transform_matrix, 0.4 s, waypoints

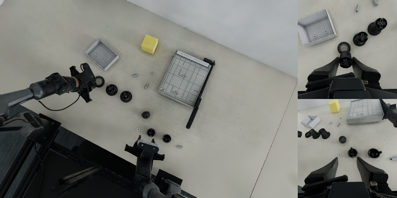R 146 -134 61, 66 26 -70, 17 -96 -20, 51. L 257 199 69, 32 -13 -94, -60 -79 -10, 36. Camera 130 -156 1101, 17 8 -98, 43 -90 0
right matrix: 0.728 0.175 0.663 0.146 -0.008 -0.965 0.263 -0.134 0.685 -0.197 -0.701 0.061; gripper: 0.051
left matrix: 0.732 -0.601 0.321 0.257 -0.596 -0.793 -0.126 0.199 0.330 -0.099 -0.939 0.069; gripper: 0.036

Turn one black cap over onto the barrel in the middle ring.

right matrix: 0.693 0.199 0.693 0.149 0.036 -0.970 0.242 -0.148 0.720 -0.143 -0.679 0.062; gripper: 0.052
left gripper: 0.024
